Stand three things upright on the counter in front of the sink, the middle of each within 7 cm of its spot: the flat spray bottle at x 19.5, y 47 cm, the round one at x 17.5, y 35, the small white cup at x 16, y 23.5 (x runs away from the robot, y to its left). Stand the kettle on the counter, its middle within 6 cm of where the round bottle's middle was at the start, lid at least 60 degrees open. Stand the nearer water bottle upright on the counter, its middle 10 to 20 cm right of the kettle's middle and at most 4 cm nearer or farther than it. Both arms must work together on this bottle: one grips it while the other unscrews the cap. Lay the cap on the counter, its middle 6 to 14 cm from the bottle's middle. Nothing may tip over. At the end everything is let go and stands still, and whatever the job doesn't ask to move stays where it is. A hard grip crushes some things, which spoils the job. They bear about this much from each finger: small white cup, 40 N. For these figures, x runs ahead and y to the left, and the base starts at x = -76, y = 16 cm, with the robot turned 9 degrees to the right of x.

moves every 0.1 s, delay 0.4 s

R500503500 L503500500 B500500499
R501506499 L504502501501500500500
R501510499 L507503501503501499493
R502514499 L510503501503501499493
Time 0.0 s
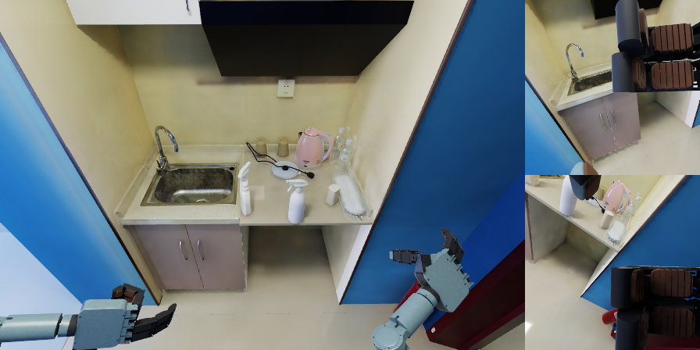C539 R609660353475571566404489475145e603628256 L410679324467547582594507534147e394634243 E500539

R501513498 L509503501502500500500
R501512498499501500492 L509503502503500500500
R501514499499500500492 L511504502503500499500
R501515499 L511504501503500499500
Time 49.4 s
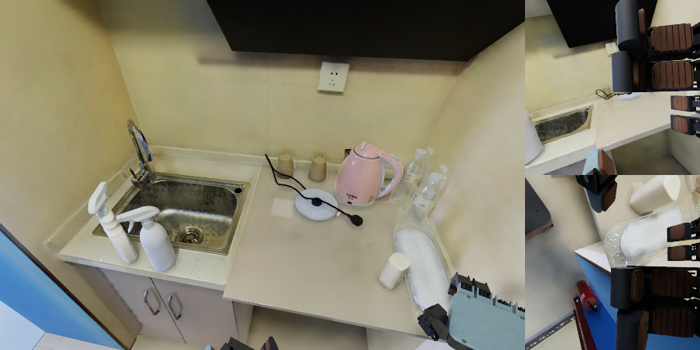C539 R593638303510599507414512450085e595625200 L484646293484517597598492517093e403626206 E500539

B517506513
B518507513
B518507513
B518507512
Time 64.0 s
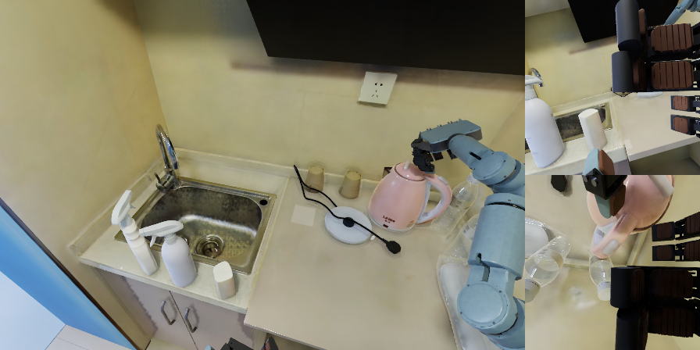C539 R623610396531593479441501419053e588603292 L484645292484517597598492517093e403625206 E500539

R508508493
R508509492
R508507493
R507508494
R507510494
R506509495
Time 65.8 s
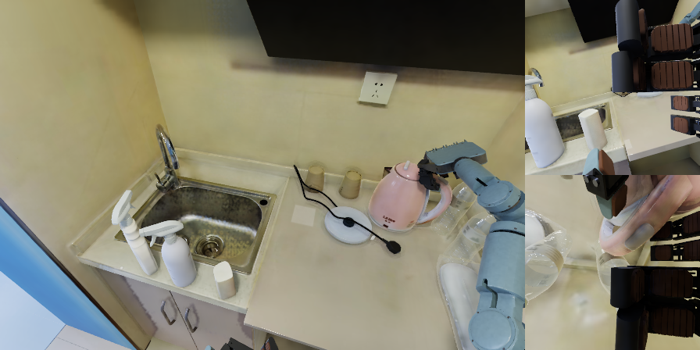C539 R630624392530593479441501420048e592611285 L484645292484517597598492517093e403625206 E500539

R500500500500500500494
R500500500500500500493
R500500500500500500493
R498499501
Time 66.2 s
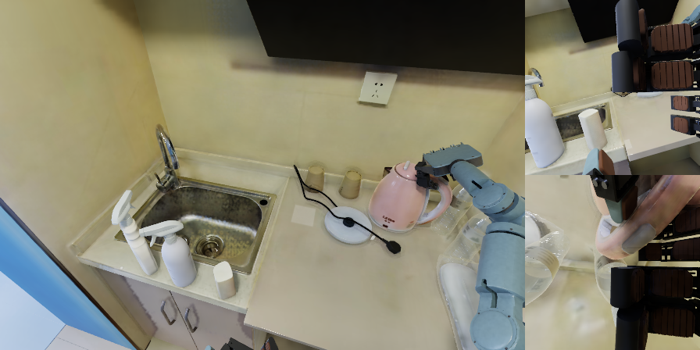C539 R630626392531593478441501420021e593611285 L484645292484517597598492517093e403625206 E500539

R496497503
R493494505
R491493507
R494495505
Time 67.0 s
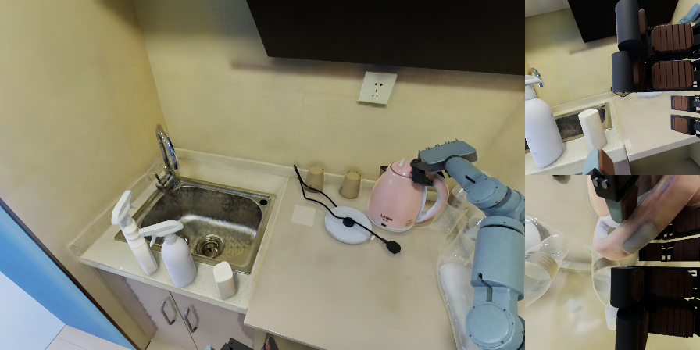C539 R627624395531592478441501419021e590608287 L484645292484517597598492517093e403625206 E500539

R490493508
R490493508
R492495505
R492495505
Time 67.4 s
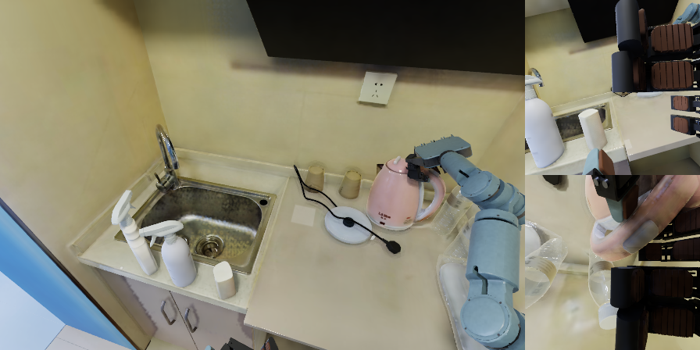C539 R623621397531592478441501419020e588606289 L484645292484517597598492517093e403625206 E500539

R491494507
R491493507
R494495505
R497492503
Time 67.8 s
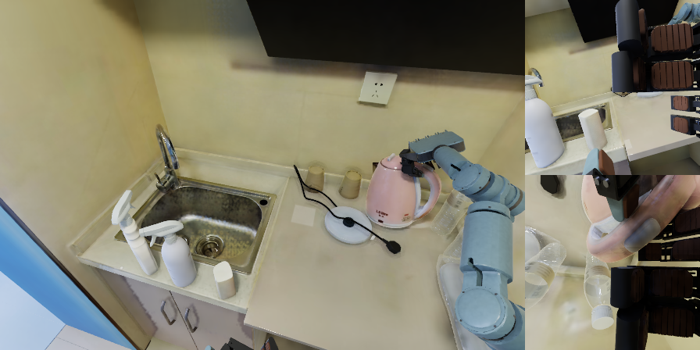C539 R620619400531592478441501419020e586603291 L484645292485517597598492517093e403625206 E500539

R497487502
R497486502
R499486501
R500485501
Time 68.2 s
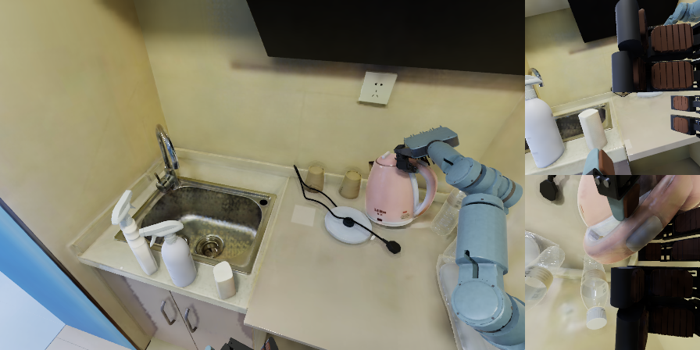C539 R617617402531592477441500419020e585600293 L484645292484517597598492517093e403625206 E500539

R500485501
R500491500
R500493500e505499502
R500491500e505498503
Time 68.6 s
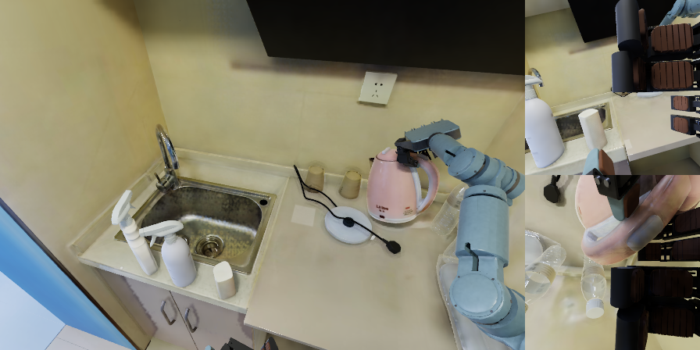C539 R616611402531592477441500419020e584598294 L484645292484517597598492517093e403625206 E500539

R502493501
R501497501
hold
hold
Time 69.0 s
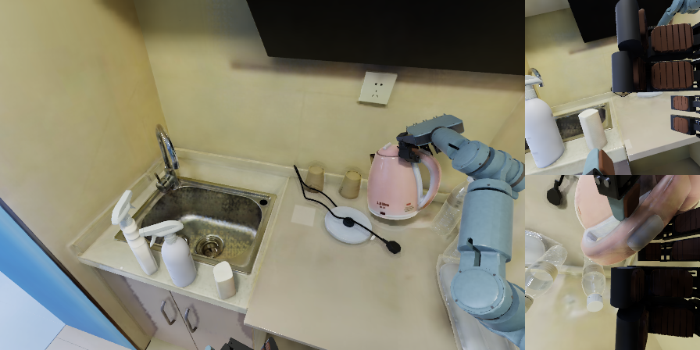C539 R616608402531592477441500419020e584597295 L484645292484517597598492517093e403625206 E500539

R499500499e501501500
R498501497500499502490e501503499
R496502495500498504490e502505497
R493503492501497505490e503509495
R491503489501495505490e504512493
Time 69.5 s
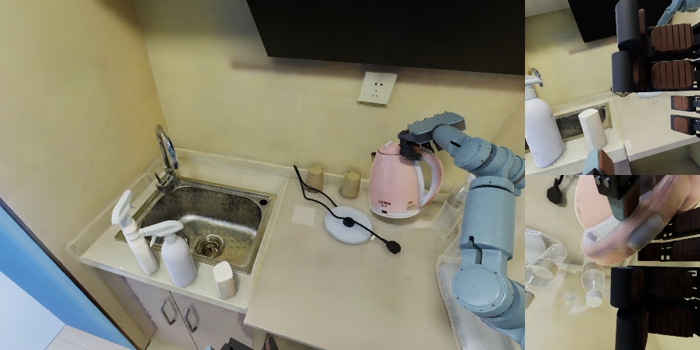C539 R616607402531593478441500419019e585597295 L484645292484517597598492517093e403625206 E500539

R487503487500493506490e506513492
R482501484501492507490e506515491
R478499481502490507490e506517488
R472498477502487506490e507518486
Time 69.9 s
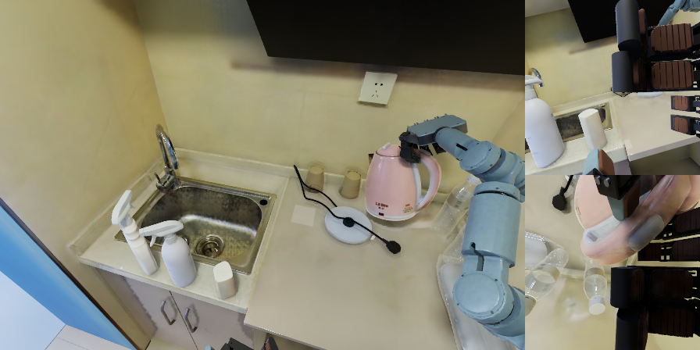C539 R613608399525595480446497416019e586600293 L484645292484517597598492517093e403625206 E500539

R467496473503484505490e508519485
R463495469503482503490e508519484
R458495463503480502490e508518482
R455496458503478501490e508518481
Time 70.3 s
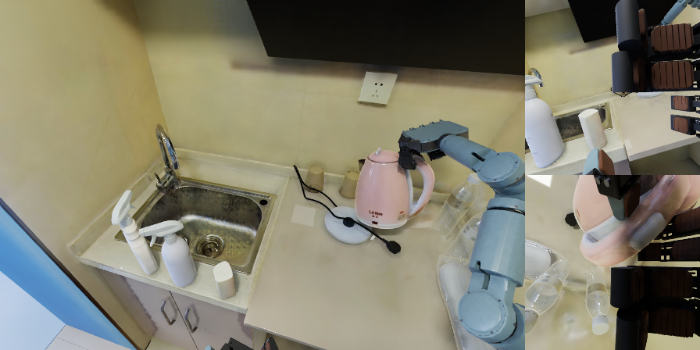C539 R602608390518597485461494408019e589607288 L484645292484517597598492517093e403625206 E500539

R453497452503476499490e509517480
R452499446504475497490e509517479
R454500441504474496490e508516479
R458504438503474495490e508513480
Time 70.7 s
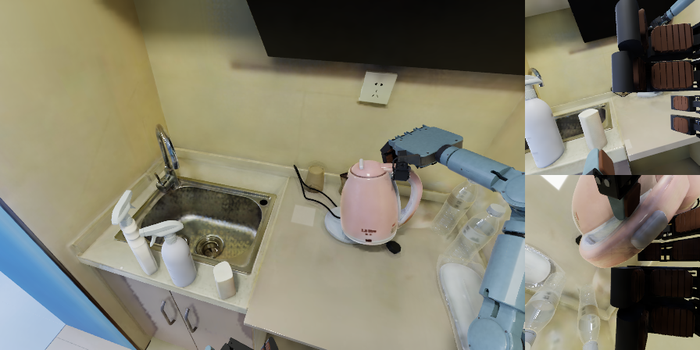C539 R584605375517598496491497400019e592615281 L484645292484517597598492517093e403625206 E500539

R461506436503474494490e508513480
R466509436503475494490e507511480
R472510438503477494490e506510481
R479510444502480495490e506508484
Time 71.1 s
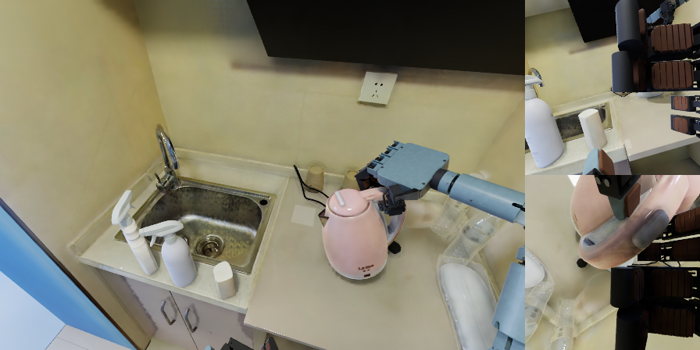C539 R563605349522597509532502405019e596621273 L484645292484517597598492517093e403625206 E500539

R484509452502482495490e505506486
R489509461502486496490e504505489
R493507472501490497490e503504491
R496504484500494498490e501502496
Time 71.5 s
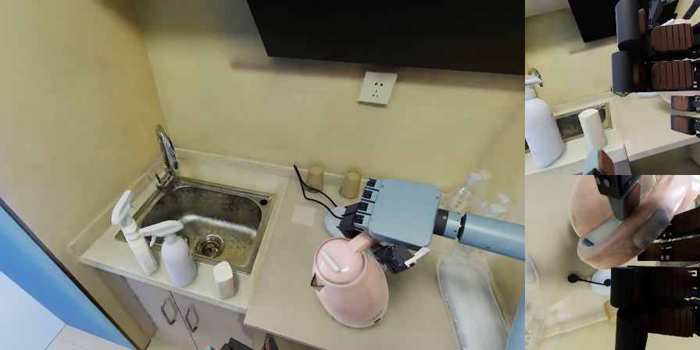C539 R550608322525594522563502422018e598625265 L484645292484517597598492517093e403625206 E500539

R499501495e500501499
hold
hold
hold
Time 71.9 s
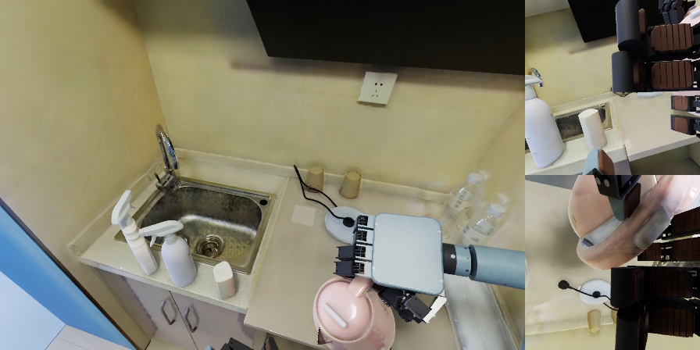C539 R547611310525593528575500434018e600627262 L484645292484517597598492517093e403625206 E500539

hold
R498502498
R496503497
R493504495
R491505493
R490506493
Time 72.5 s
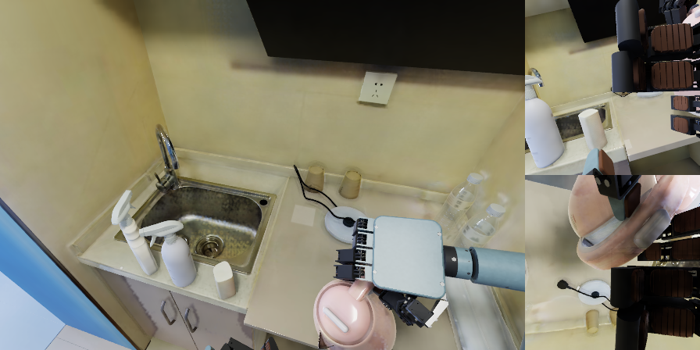C539 R547611309525593528575500434018e600627261 L484645292484517597598492517093e403625206 E500539

R490506493
R493506495499500501490
R497506497499500502490
R504505502497500504490
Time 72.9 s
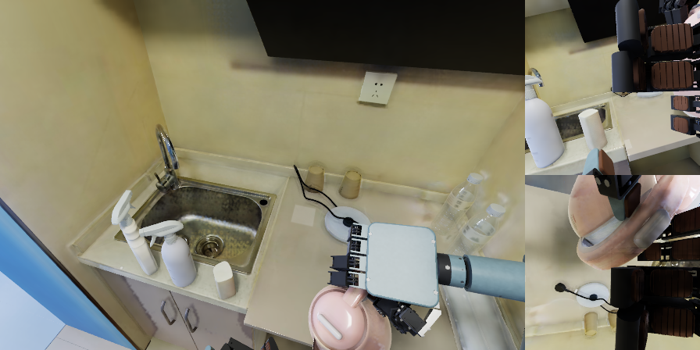C539 R543613307525593528575500434018e598628258 L484645292484517597598492517093e403625206 E500539

R509505506496500506490
R510504506496500505490
R510504505496500505490
R511504507497501506490
